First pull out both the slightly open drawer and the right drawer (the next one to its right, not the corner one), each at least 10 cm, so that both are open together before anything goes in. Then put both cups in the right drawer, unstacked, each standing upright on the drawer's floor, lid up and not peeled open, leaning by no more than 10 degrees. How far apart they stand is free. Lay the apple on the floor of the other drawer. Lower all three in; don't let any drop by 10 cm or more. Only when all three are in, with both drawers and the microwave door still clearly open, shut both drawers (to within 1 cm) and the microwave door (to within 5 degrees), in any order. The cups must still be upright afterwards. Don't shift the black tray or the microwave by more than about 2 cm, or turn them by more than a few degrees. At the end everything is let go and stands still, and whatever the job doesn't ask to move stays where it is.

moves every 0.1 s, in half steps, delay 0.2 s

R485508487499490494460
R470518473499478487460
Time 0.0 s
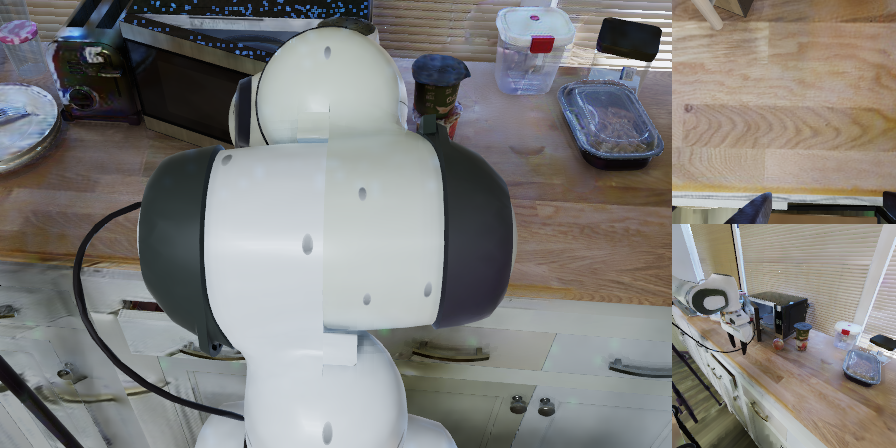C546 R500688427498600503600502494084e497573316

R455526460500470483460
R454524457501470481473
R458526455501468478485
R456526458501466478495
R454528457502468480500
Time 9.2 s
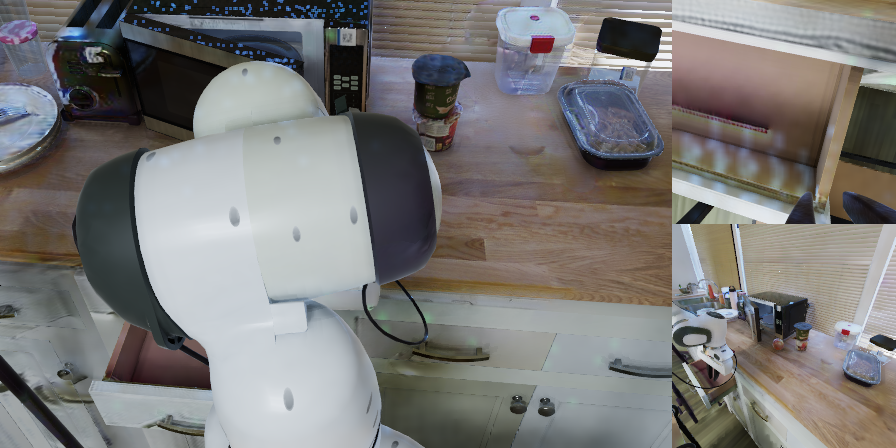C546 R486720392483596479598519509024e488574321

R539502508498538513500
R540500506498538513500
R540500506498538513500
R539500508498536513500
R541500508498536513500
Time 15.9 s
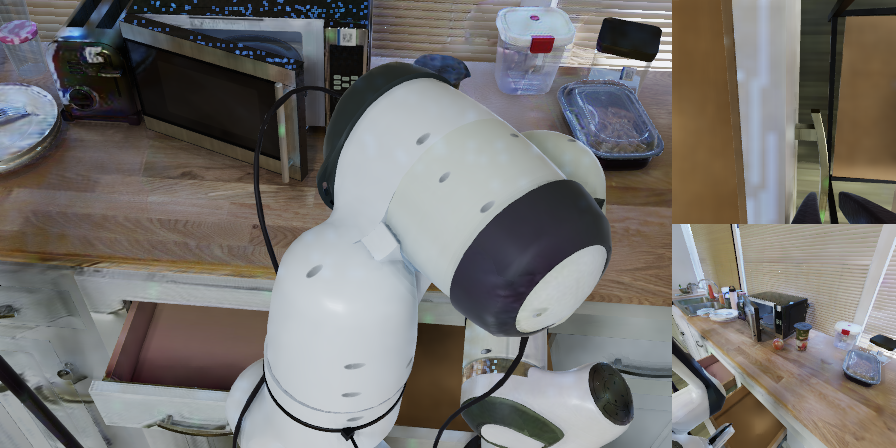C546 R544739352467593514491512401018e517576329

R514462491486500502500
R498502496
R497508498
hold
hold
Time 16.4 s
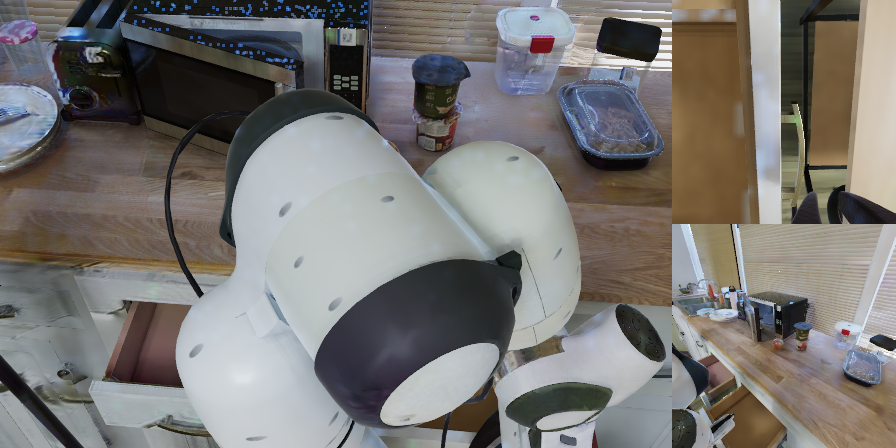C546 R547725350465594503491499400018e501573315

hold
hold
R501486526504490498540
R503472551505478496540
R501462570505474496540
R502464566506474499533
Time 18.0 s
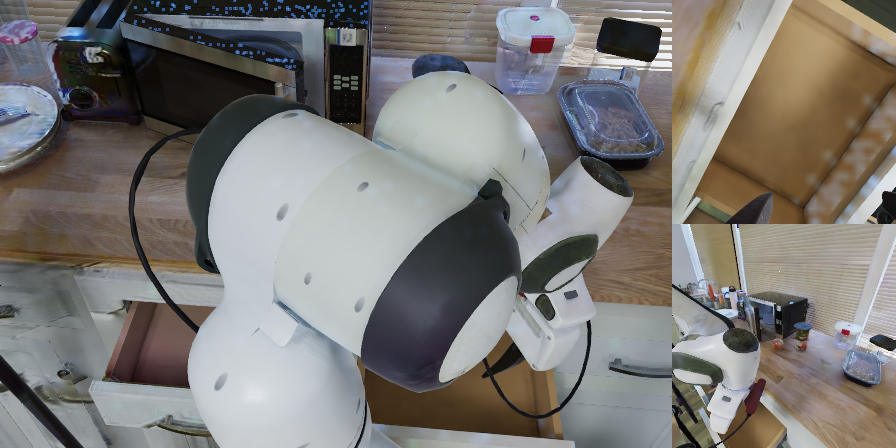C546 R549707386472596498543511410084e500573318

R502476566511478495500
R506478566512478494500
R506480566512478494500
R505482568513480492500
R506482571515480493500
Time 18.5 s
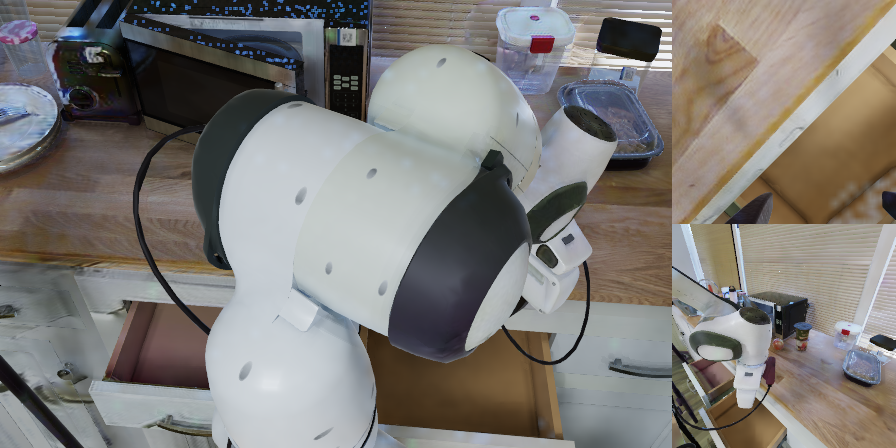C546 R550700402477597502562516423084e501573321

R504484562515480493500
R503486564515480493500
R506486566516480492500
R505486568516480492500
R505484568516480492500
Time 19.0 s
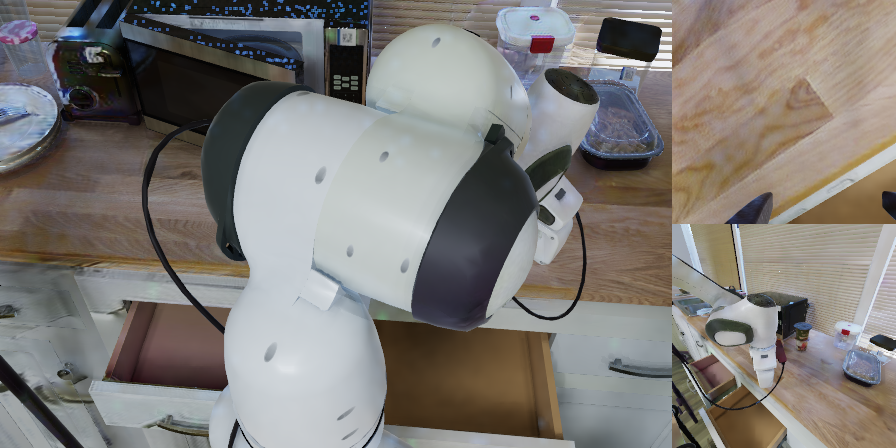C546 R551695420483598512577521439084e503573325

R505484568517480490500
R507484569517480490500
R504486570516478492500
R507486569516478492500
R507484569516480492500
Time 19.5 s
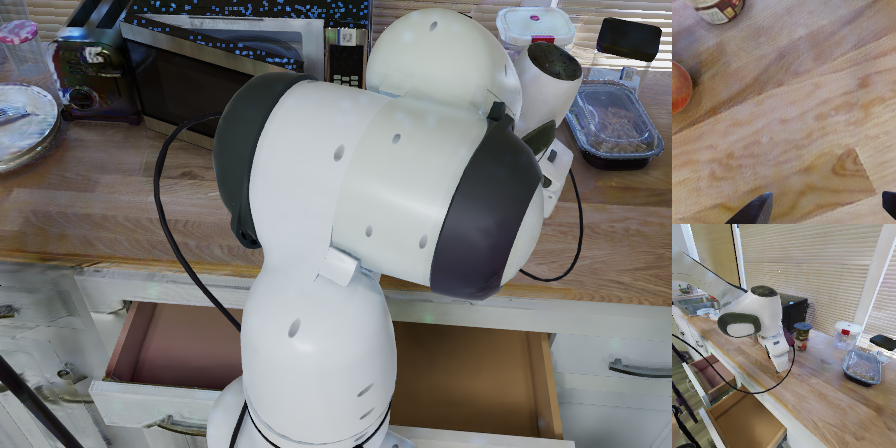C546 R552690437488596524588521458084e505574330

R505484568516480492500
R504484570516478492500
R506486571516480492500
R506486571516480492500
R504484572519478491500
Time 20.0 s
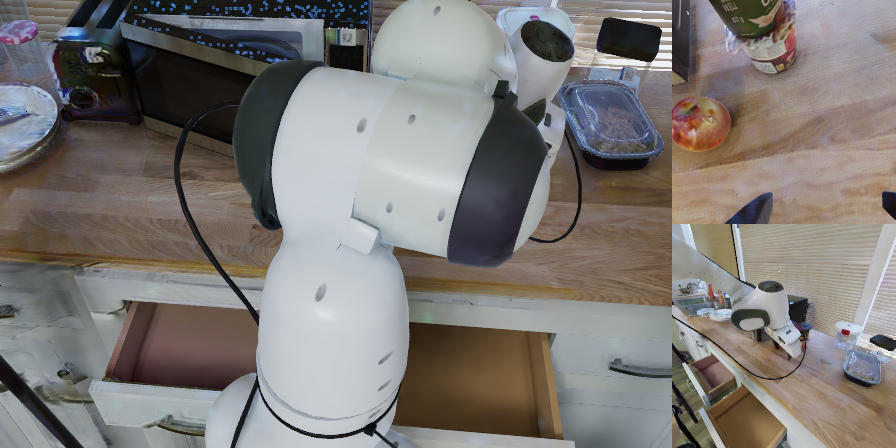C546 R553685455490593536596518480084e508576338

R506484566516480492500
R506488566515482493500
R504490570516480492500
R502492568516480492500
R500500562515482493500
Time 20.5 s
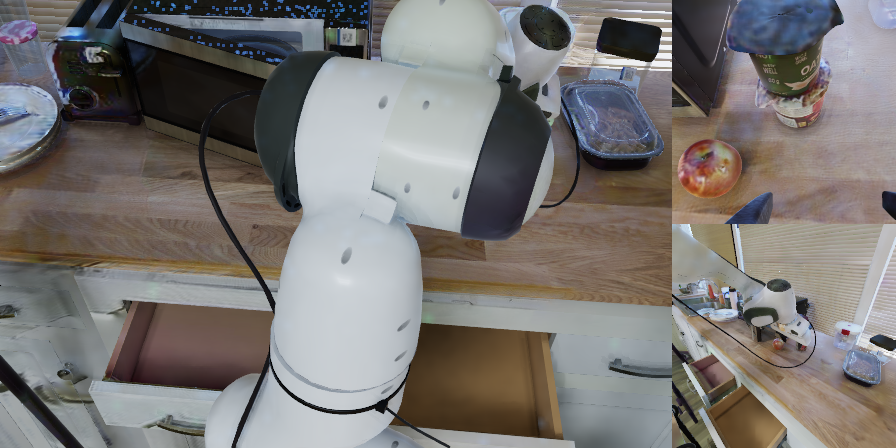C546 R553681472490588547599512500084e511579346

R499502556512484494500
R499502546511486495500
R500508534508490496500
R497510528508492496500
R497512525507492497500
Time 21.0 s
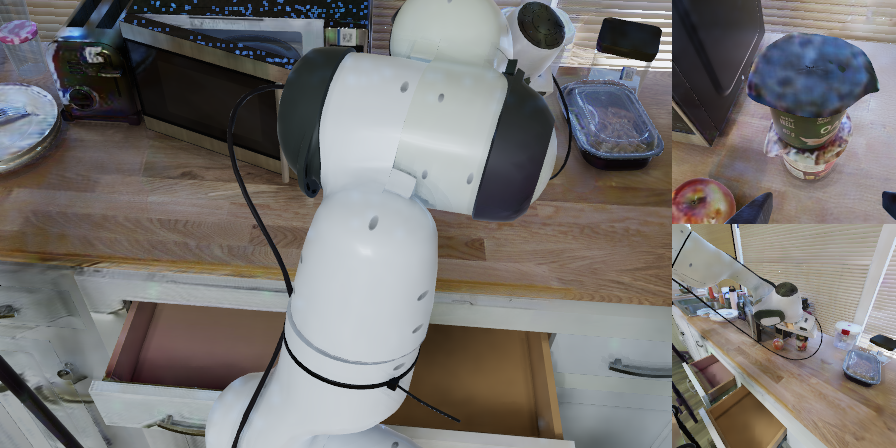C546 R553680487487582555599505516084e514583354

R498510520504494498500
R503506517504496498500
R499506514504496498500
R497510515504496498500
R501510516504496498500
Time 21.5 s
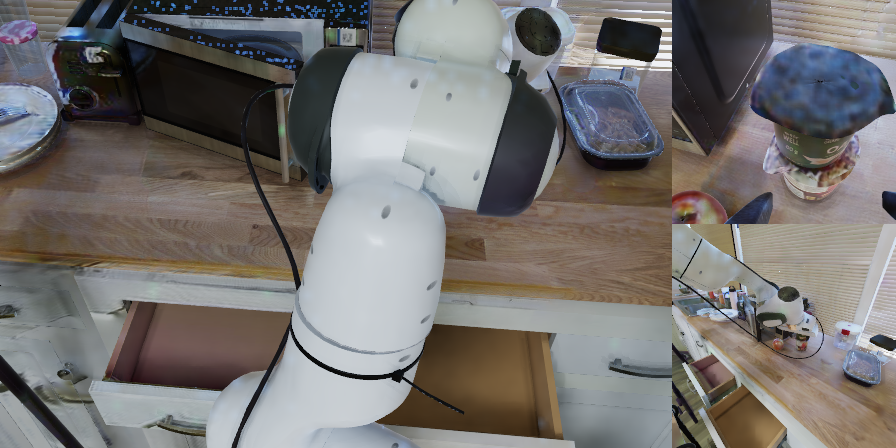C546 R551682492486580558598501522084e516585357

R502506514
R501504508
R502502501
hold
hold
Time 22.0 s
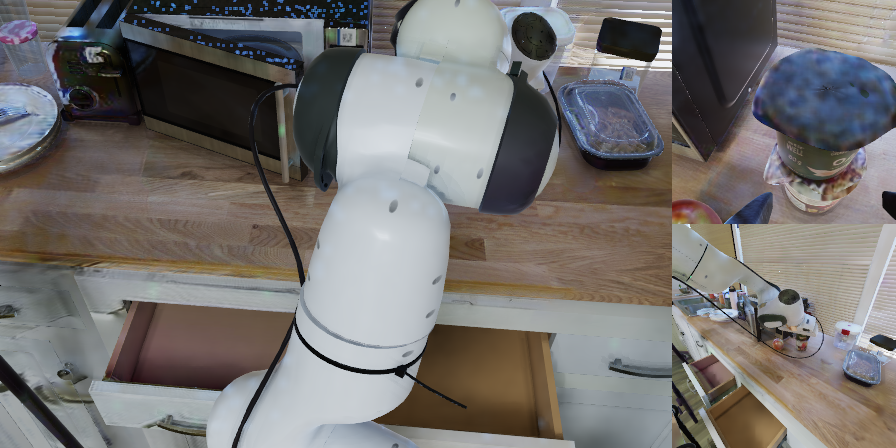C546 R551683494485579560597500524084e517587359

hold
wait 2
R495512528
R487522555500498500500
R484528567
R490518552
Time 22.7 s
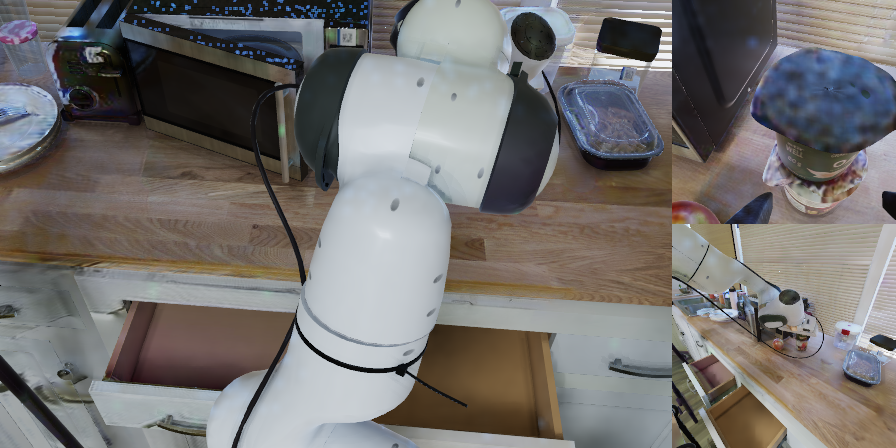C546 R550684497485579559597500525084e517588360

R496502536
R496494529
R493500527
R498502513
R501498506
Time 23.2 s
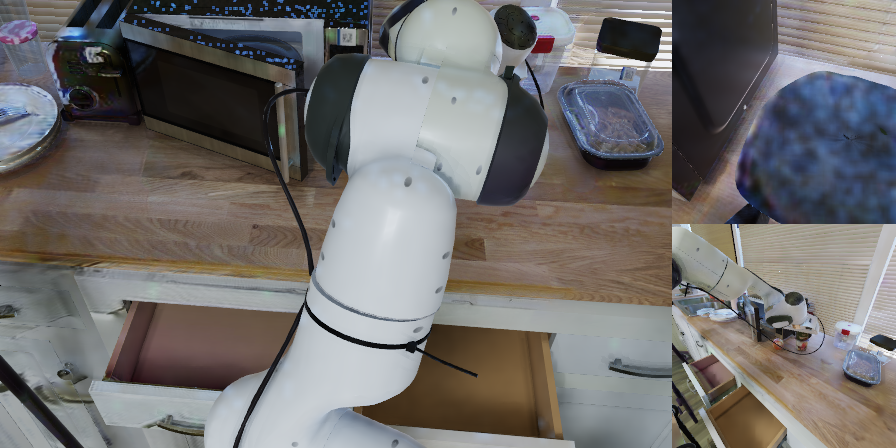C546 R547687508485579560597500525084e519594369

R501498498500500500487
R501498498500500500487
R498498499500500500490
R498496499500500500491
R495462484500500500491
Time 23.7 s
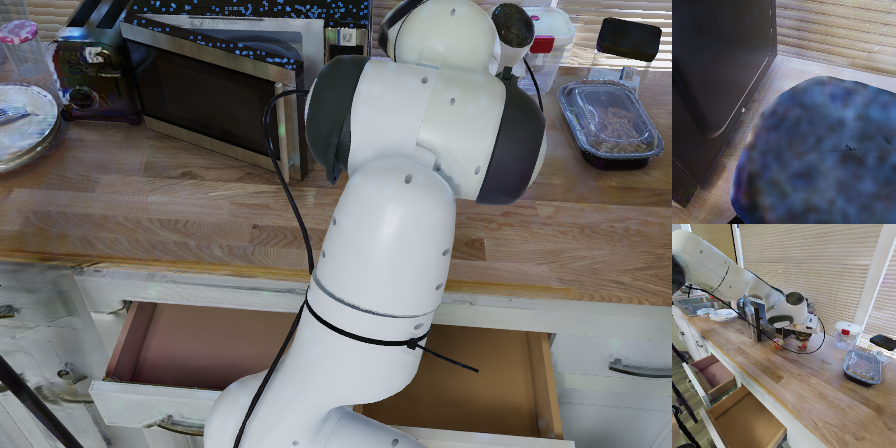C546 R547687509485579560597500525081e518594369

R491430469
R490432466
R494464478
R501504496
R502506504
R500496503
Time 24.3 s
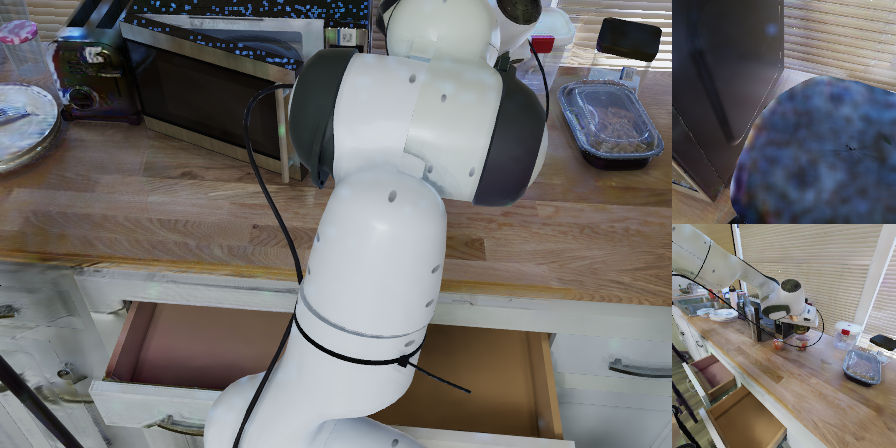C546 R546676504484579560597500525081e515588362

R499496502
hold
hold
R501504471498498499490
R505510442497496500490
R506512420497494500490
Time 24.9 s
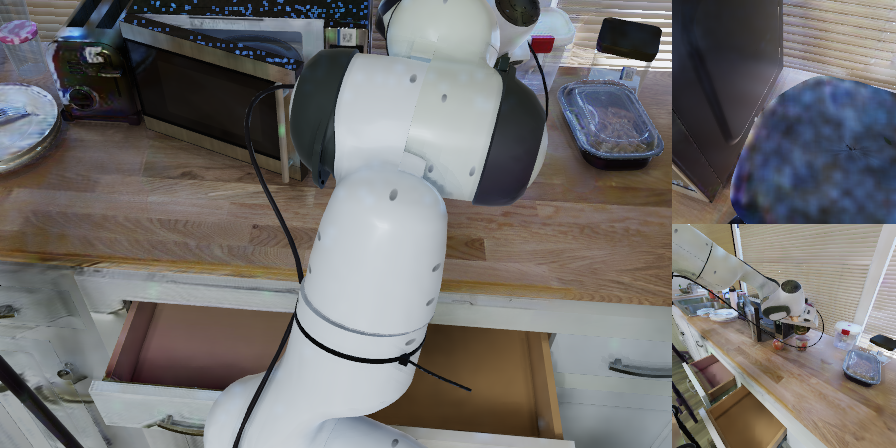C546 R546677504485579560597500525081e515588362

R505510425499492502490
R500512431499494502490
R500514431499494502490
R503512428499494502490
R502510430499494502490
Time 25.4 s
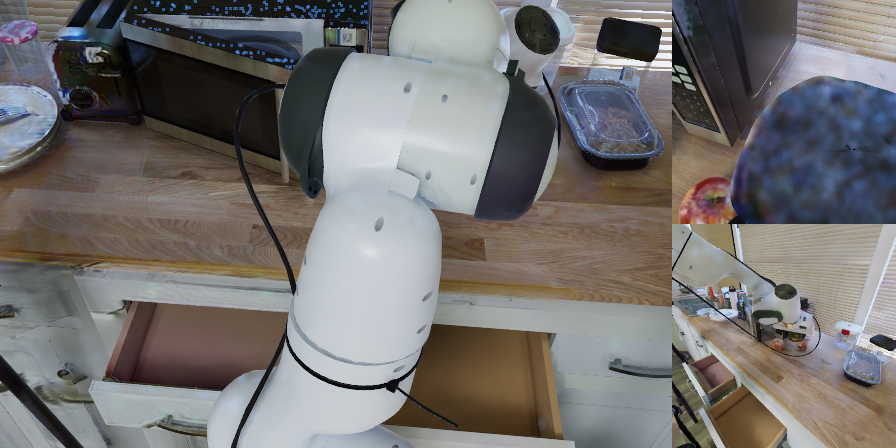C546 R547680486482580557595501530081e514582352

R504510429499494502490
R503512431499494502490
R503510431499494502490
R504510429498494499490
R503512428498492499490
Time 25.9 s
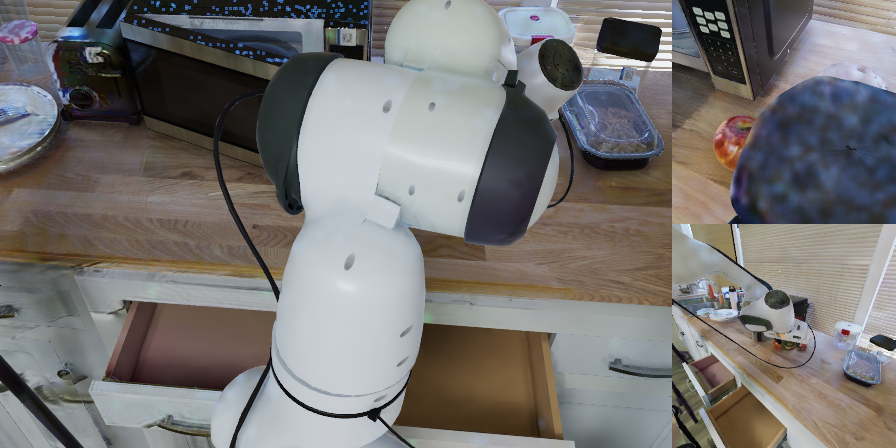C546 R548683468478581554594503535081e510578343

R502512430499494502490
R503512431499494502490
R506510430499494502490
R502510430499494502490
R504510429499494502490
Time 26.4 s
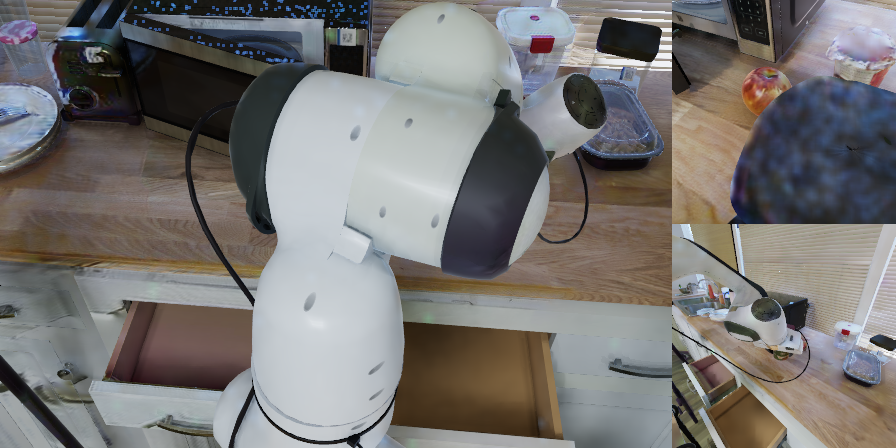C546 R549686450475582551592503540081e506575334

R504512429499494502490
R503512431499494502490
R504512429497494500490
R504510429498494499490
R503510431498492499490
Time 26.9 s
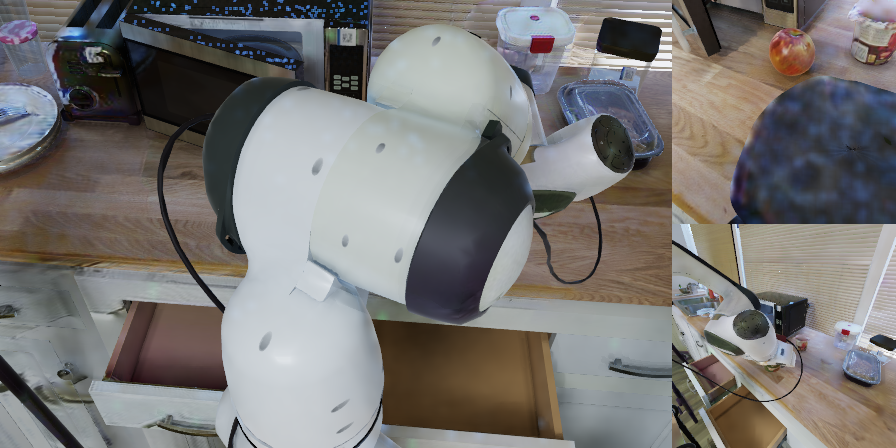C546 R551690432471583548589505545081e502573326

R504510429499492502490
R504512429499494502490
R506512430499494502490
R502512430497494500490
R503510431497494500490
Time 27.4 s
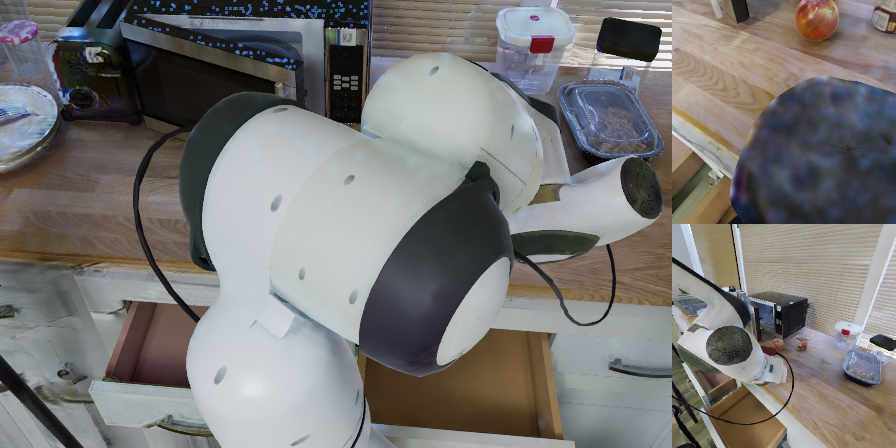C546 R552693414468584545587507549081e498573319

R506510430498494499490
R500518431500494500490
R496526433499494502490
R494532436497494500490
R486544461
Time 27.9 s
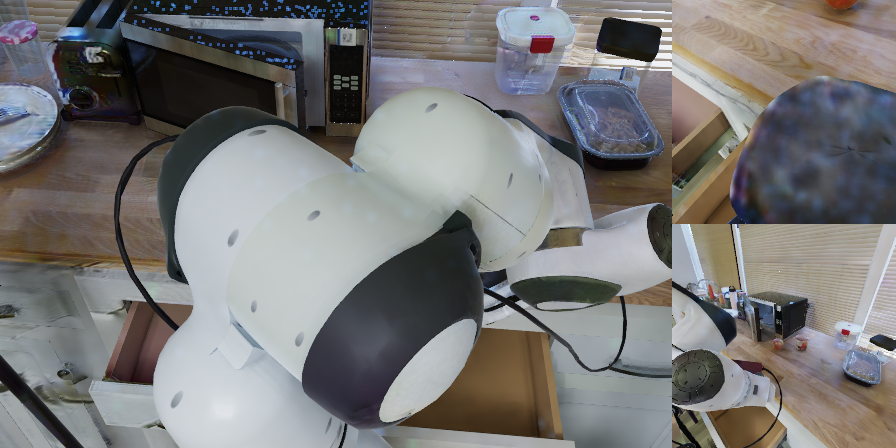C546 R552697396466584541584508554080e495573313

R475556484
R468566497
R472568502500502500490
R475564507
R472564512501504498490
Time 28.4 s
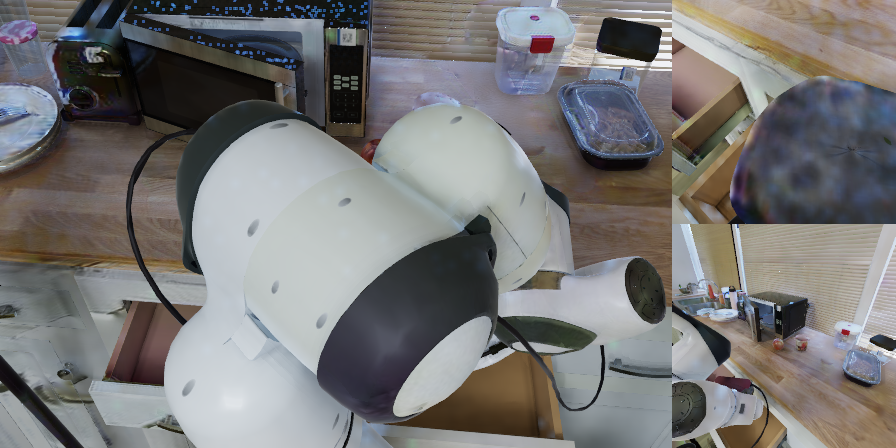C546 R547710388464585539583509555080e498573315

R470566511
R470564511
R473564510
R475566511501504498490
R473566513
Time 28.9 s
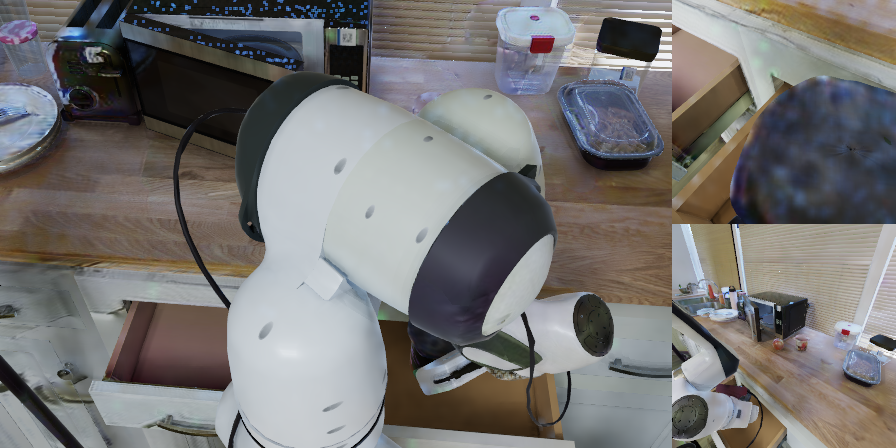C546 R539726389465585540584509554080e507574327

R472564512
R479566519
R485568524
R493546520
R497532515
